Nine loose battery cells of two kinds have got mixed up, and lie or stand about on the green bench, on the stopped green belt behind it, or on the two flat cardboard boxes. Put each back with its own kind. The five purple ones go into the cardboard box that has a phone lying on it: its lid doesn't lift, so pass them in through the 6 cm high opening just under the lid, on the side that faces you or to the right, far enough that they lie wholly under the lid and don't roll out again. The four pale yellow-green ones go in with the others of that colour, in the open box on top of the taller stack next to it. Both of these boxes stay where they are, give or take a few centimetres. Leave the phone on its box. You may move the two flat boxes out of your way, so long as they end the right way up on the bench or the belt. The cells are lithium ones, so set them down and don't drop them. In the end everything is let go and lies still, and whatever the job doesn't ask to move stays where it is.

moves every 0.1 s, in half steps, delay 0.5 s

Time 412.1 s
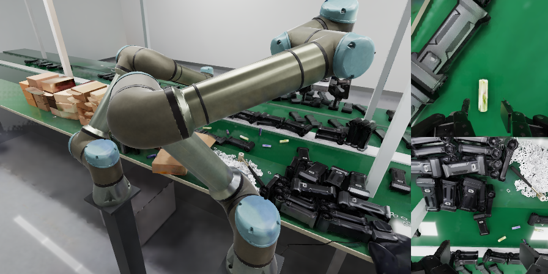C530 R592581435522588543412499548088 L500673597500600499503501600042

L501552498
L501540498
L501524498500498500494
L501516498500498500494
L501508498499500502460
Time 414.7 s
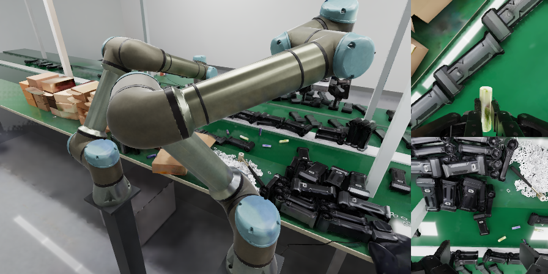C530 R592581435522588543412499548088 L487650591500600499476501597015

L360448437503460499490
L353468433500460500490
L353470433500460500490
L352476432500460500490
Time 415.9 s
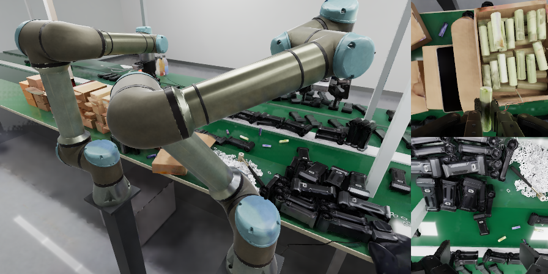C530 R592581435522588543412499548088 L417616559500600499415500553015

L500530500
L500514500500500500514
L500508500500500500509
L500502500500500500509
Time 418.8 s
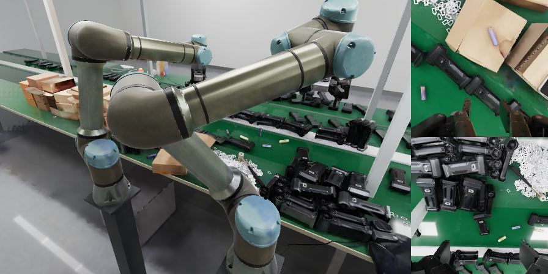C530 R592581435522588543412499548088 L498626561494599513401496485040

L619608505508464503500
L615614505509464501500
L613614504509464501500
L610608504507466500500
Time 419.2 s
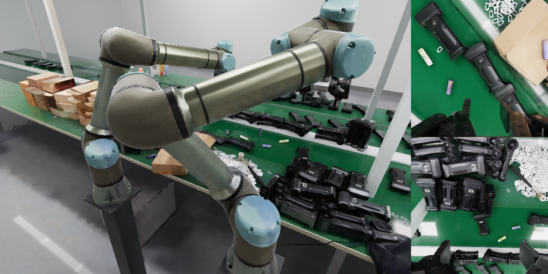C530 R592581435522588543412499548088 L521635562491598516406497465040

L603604505506468501500
L578580503504476500500
L556558501504482500500
L526526500502492501500
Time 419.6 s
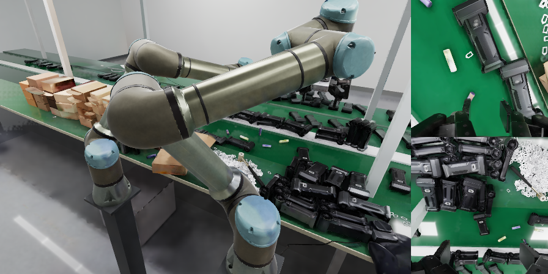C530 R592581435522588543412499548088 L542655563486597518417498445040

L513512498
hold
hold
hold
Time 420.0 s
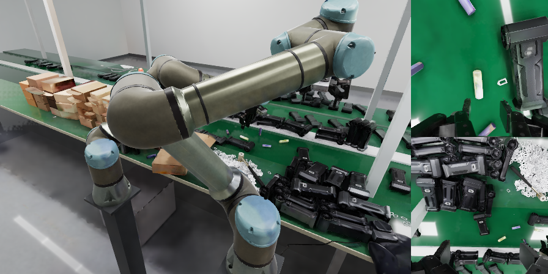C530 R592581435522588543412499548088 L557671563483597518427500432040

L498524503500496500500
L493548507500490500500
L491566511500488500500
L488566512500490500500
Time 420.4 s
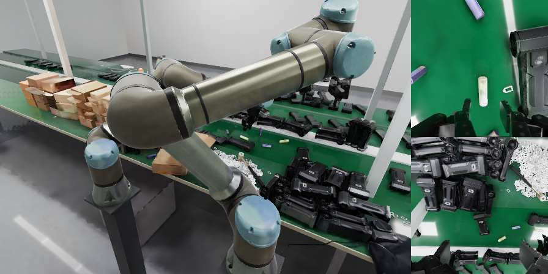C530 R592581435522588543412499548088 L559672563482597518428500430040

L490550508
L491538506
L495522504
L496516502
L496508502
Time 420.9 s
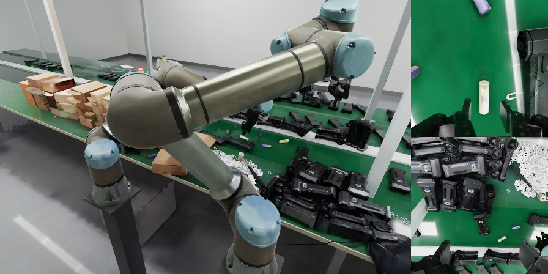C530 R592581435522588543412499548088 L558682565481597518432500427040

L496506502
L498502503500500500460
L499500502500500500460
L499500502500500500461
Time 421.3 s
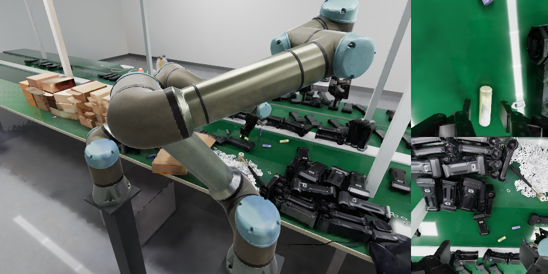C530 R592581435522588543412499548088 L557687565481597517433500426040

L499500502500500500475
L500500500500500500485
L500500500500500500486
L500500500500500500486
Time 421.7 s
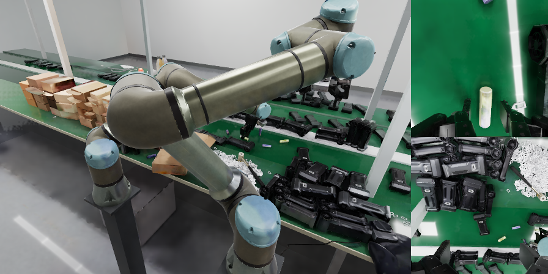C530 R592581435522588543412499548088 L557687565481597517433500426020

L500476500
L500454500
L484412499500506500490
L467386501501512498490
L436364501501522498490
L420360500500528500490
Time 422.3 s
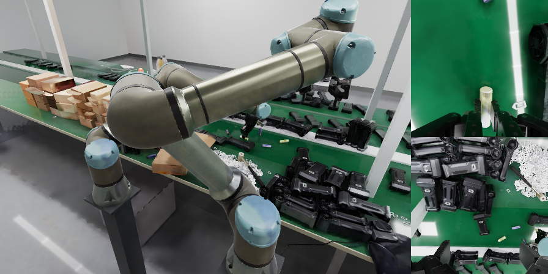C530 R592581435522588543412499548088 L557687565481597517433500426014

L409358498500532500490
L409358498500532500490
L407360499501532498490
L408360500501534498490
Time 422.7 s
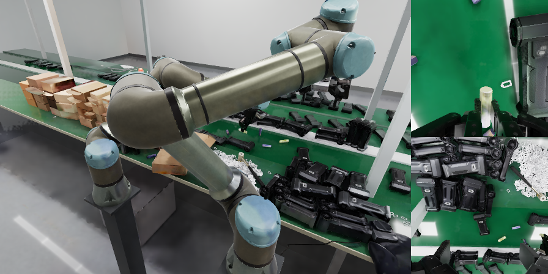C530 R592581435522588543412499548088 L549666565483597519426500433014

L406362501500534500490
L404362499500534500490
L393374498500534500490
L383384496501536498490
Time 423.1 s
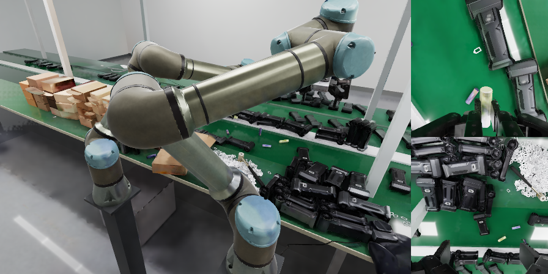C530 R592581435522588543412499548088 L533641565487597522414500449014

L364418496500536500490
L349444496500536500490
L339476497500534500490
L338486496501534498490
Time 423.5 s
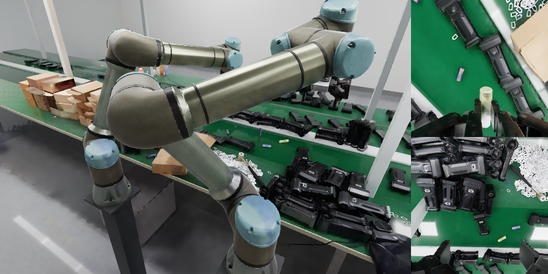C530 R592581435522588543412499548088 L515618565492597524405500469014

L336496495501532498490
L336496495500532500490
L338496496500532500490
L338496496500534500490
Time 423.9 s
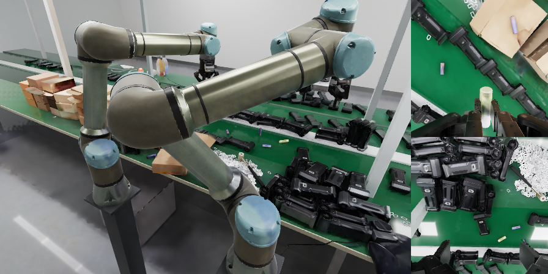C530 R592581435522588543412499548088 L491609564497597525401500488014

L336498495501534498490
L336498495501534498490
L338500496500532500490
L339502495500532500490
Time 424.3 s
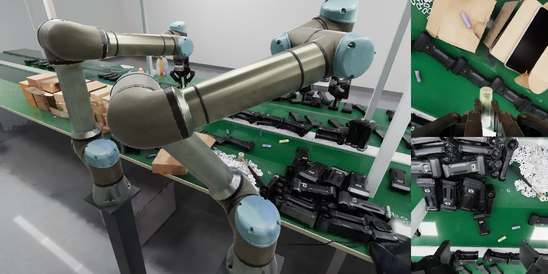C530 R592581435522588543412499548088 L461609564502597525400500509014

L348512495500532500490
L355520495501530498490
L398544498502522501490
L431564497500514500490
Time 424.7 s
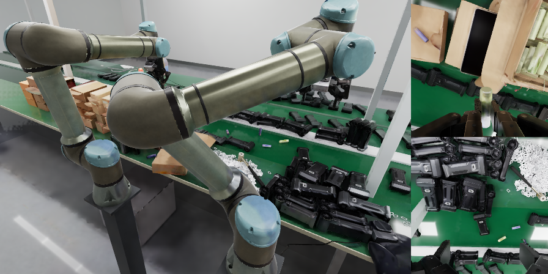C530 R592581435522588543412499548088 L432609563508597524405500530014

L473570498500506500490
L488560500
L501542498
L500530500
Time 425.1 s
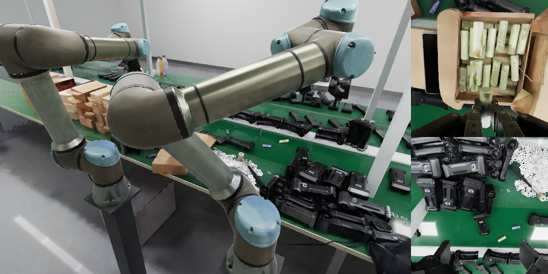C530 R592581435522588543412499548088 L405614563512597523412500548014

L501514498500500500514
L502508501500500500510
L501502498500500500510
hold
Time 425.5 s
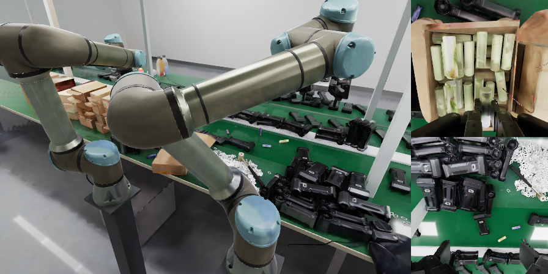C530 R592581435522588543412499548088 L402624562513597522413500549014

hold
hold
hold
L500478500
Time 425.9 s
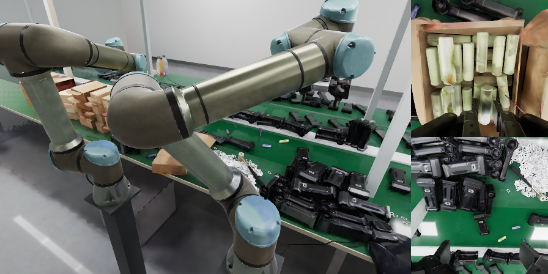C530 R592581435522588543412499548088 L402626562513597522413500549026

L500456500
L518420502500504500506
L536402499500506500506
L575410500500510500507
L598434497502512501500
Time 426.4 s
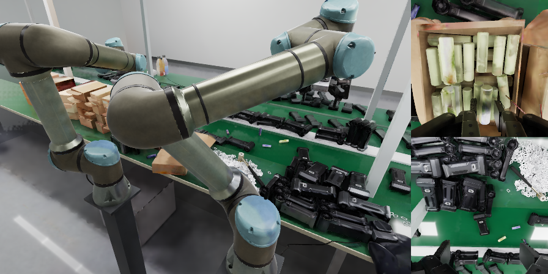C530 R592581435522588543412499548088 L402624562513597522413501549024

L631462497500514500500
L642474494500514500500
L656488495500514500500
L656496495500516500500
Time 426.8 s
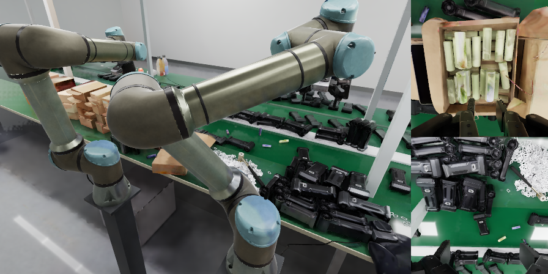C530 R592581435522588543412499548088 L408610562514597522414501552030

L659498497500516500500
L657498496500516500500
L660500496500516500506
L659500494500516500506
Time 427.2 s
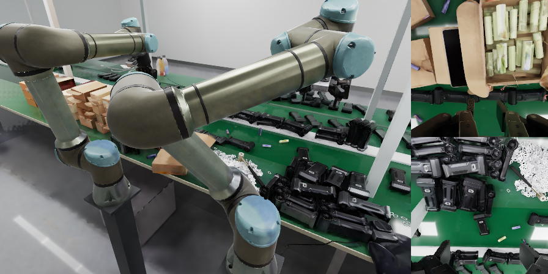C530 R592581435522588543412499548088 L433605561516597520420500559031

L660500496500516500507
L660500496500514500500
L660502496500514500500
L659502494500514500500
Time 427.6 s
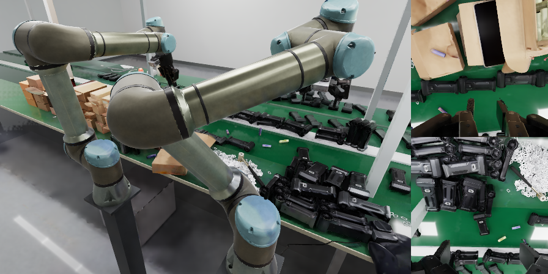C530 R592581435522588543412499548088 L462604560518597519426500567031

L659502494500516500500
L659500494500516500500
L660502496500516500500
L659504494500516500500
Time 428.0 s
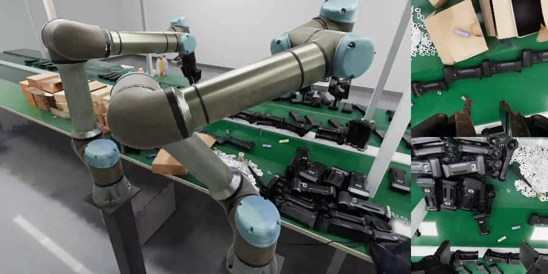C530 R592581435522588543412499548088 L491604559519597517433501574038

L657516496500516500506
L654526494500516500506
L647556494500516500506
L635578494500516500500
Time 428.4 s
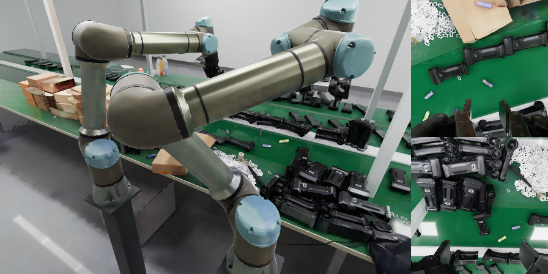C530 R592581435522588543412499548088 L524604558521597515442501581038

L623604496500516500500
L615610496500516500500
L611618496499516502500
L611616496500516500500
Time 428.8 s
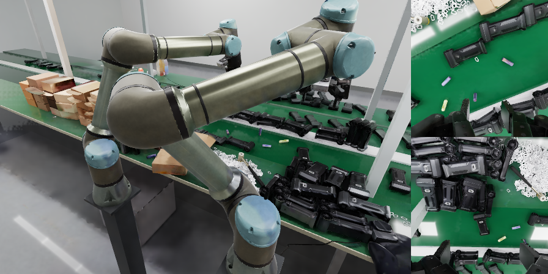C530 R592581435522588543412499548088 L548608557523597513449501586044

L611618496500516500500
L609618495500516500500
L608620496500516500500
L608618496500516500500
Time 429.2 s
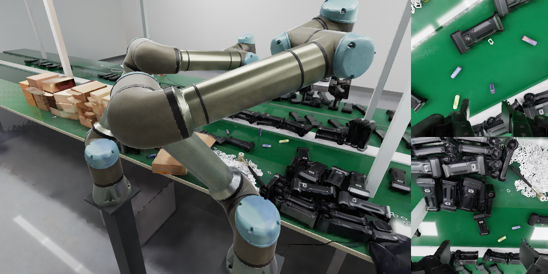C530 R592581435522588543412499548088 L570628556524597511458500591044

L605616497500516500500
L602610495499516502500
L576588495499512502500
L556564497500508500500
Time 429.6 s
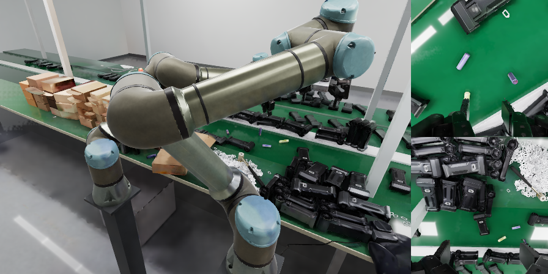C530 R592581435522588543412499548088 L589649556525597508467500594044

L524534499
L513516498
L499504497
hold
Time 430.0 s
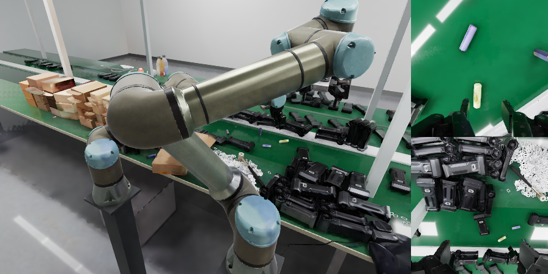C530 R592581435522588543412499548088 L608669555525597506476500597044

hold
hold
hold
L498522499
